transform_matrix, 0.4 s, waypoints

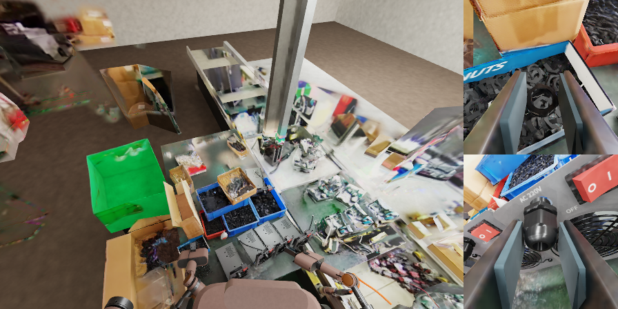R 403 -216 153, 57 71 -41, 45 -69 -57, 23. L 420 277 96, 75 9 -66, 17 -98 5, 21. Camera -60 61 1315, 70 3 -71, 5 -100 0
right matrix: 0.691 0.449 0.567 0.403 -0.141 -0.685 0.714 -0.216 0.709 -0.573 -0.410 0.153; gripper: 0.023
left matrix: 0.646 0.166 0.745 0.420 0.147 -0.985 0.091 0.277 0.749 0.051 -0.660 0.096; gripper: 0.021

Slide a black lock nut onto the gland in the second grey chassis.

right matrix: 0.691 0.449 0.567 0.403 -0.141 -0.685 0.715 -0.215 0.709 -0.574 -0.410 0.153; gripper: 0.012
left matrix: 0.801 0.180 0.570 0.437 0.273 -0.959 -0.080 0.179 0.532 0.220 -0.817 0.157; gripper: 0.016
